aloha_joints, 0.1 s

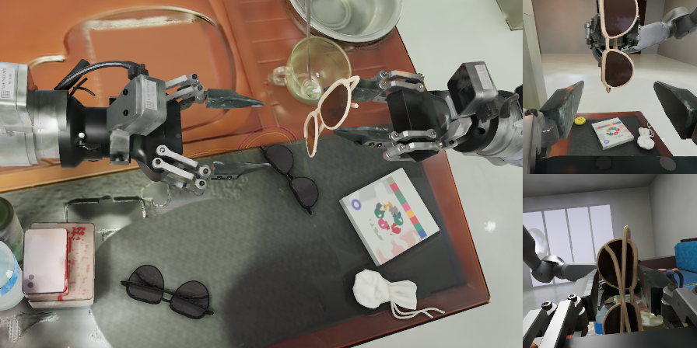R joints -40 41 -12 88 65 19 -70, 381 -29 384, -6 97 23, 100 6 0, 42. L joints 50 -52 -8 -90 -42 -5 74, 380 37 325, -1 -100 3, -100 1 2, 68. Camera 154 207 857, 31 -29 -91, -10 -96 27
[0.877, -0.903, -0.132, -1.573, -0.733, -0.091, 1.296, 0.77, -0.692, 0.715, -0.214, 1.536, 1.126, 0.339, -1.224, 0.47]

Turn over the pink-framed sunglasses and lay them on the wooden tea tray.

[0.877, -0.903, -0.131, -1.573, -0.733, -0.091, 1.296, 0.76, -0.688, 0.713, -0.215, 1.535, 1.130, 0.342, -1.224, 0.00]
